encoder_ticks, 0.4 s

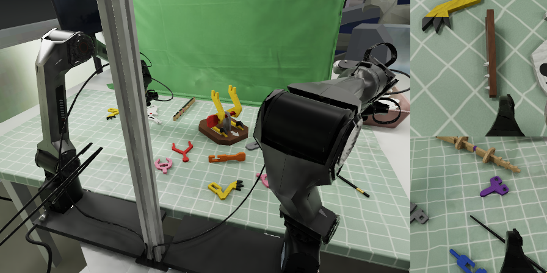R joints -27 55 -43 28 38 -38, 278 -369 227, 75 -7 -66, -9 -100 1, 34. L joints -13 104 -65 47 43 -92, 417 316 76, 44 42 -80, 70 -71 1, 32. Camera -390 -207 531, 81 25 -54, 29 -96 0
1735,2679,1560,2371,2480,1618,34,1904,3236,1313,2581,2532,997,32

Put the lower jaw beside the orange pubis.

1735,2679,1560,2371,2480,1618,33,1927,3253,1333,2613,2522,949,32
